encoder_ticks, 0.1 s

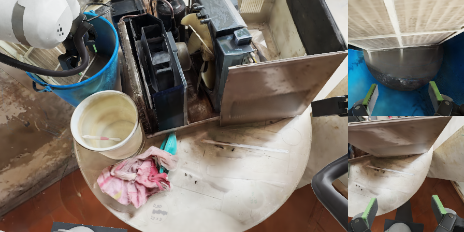R joints 4 -59 -3 -155 0 116 -7, 337 -299 403, 34 6 -94, 17 -99 0, 91. L joints -10 2 10 -126 10 131 -75, 547 333 225, 5 13 -99, 95 -32 0, 87. Camera 100 -28 844, 41 9 -91, 10 -99 -6
2088,1379,2009,289,2051,3364,1970,91,1936,2071,2163,611,2159,3533,1191,87

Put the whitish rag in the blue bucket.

2088,1379,2009,289,2051,3364,1970,91,1925,2016,2160,686,2142,3403,1219,86
